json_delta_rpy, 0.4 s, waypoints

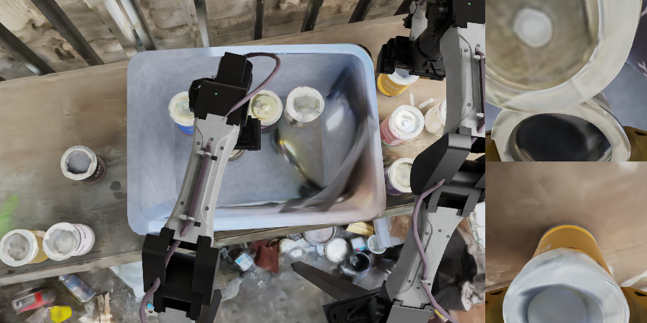R 454 -417 73, 5 -1 -100, -42 -91 -1, 69. L 418 -18 71, 2 -1 -100, -29 -96 0, 72. Camera 219 11 885, 18 -5 -98, -29 -96 0

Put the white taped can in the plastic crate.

{"right": {"position": {"x": -0.5, "y": 2.1, "z": 25.9}, "rotation": {"roll": -0.6, "pitch": -1.7, "yaw": 0.0}, "grip": 0.65}, "left": {"position": {"x": -4.0, "y": -3.3, "z": -8.7}, "rotation": {"roll": 0.6, "pitch": 1.5, "yaw": 0.4}, "grip": 0.71}}
